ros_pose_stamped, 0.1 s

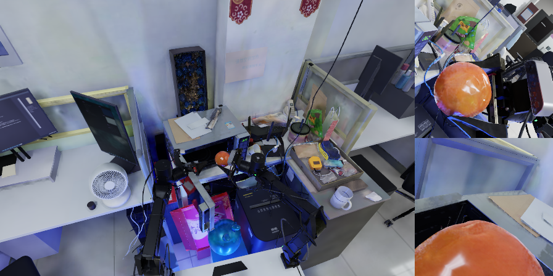R 398 -38 335, 62 79 -4, 74 -56 38, 68. L 353 76 383, 41 -91 -7, -65 -34 68, 87. Camera -280 175 1167, 70 -15 -70, -20 -98 0
right_pose: {position: {x: 0.3984, y: -0.0381, z: 0.3346}, orientation: {x: -0.575, y: -0.435, z: -0.670, w: 0.177}}
right_gripper: {position: 0.0678}
left_pose: {position: {x: 0.3526, y: 0.0757, z: 0.3835}, orientation: {x: 0.717, y: -0.146, z: 0.398, w: 0.554}}
left_gripper: {position: 0.0872}

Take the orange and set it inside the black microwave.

right_pose: {position: {x: 0.4035, y: -0.0490, z: 0.2774}, orientation: {x: -0.630, y: -0.362, z: -0.667, w: 0.166}}
right_gripper: {position: 0.0268}
left_pose: {position: {x: 0.3432, y: 0.1082, z: 0.3709}, orientation: {x: 0.717, y: -0.247, z: 0.447, w: 0.475}}
left_gripper: {position: 0.0876}
